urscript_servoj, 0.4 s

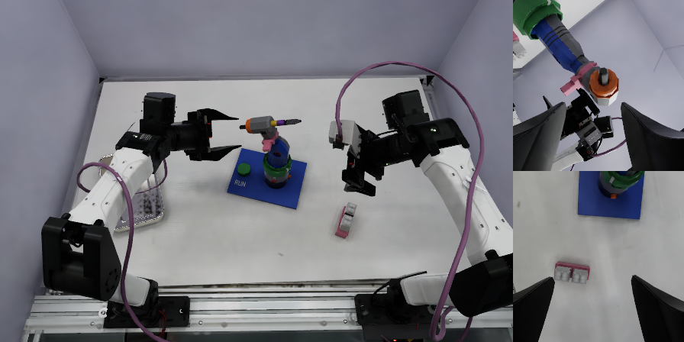R joints 13 77 80 -67 -33 -60, 266 -175 231, 21 62 -76, 97 -20 11, 85. L joints -13 83 66 -23 38 -107, 357 94 254, 45 -74 -50, 80 7 60, 60. Camera -155 47 969, 50 -1 -87, -1 -100 1
servoj([0.2191, 1.3390, 1.3934, -1.1766, -0.5828, -1.0537]) # right
rq_move(3) # right
servoj([-0.2241, 1.4546, 1.1554, -0.3948, 0.6638, -1.8759]) # left
rq_move(76) # left

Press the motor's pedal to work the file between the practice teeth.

servoj([-0.0917, 1.1125, 0.9126, -0.9052, -1.0594, -1.1070]) # right
rq_move(0) # right
servoj([-0.2127, 1.4277, 1.1593, -0.3607, 0.6956, -1.8748]) # left
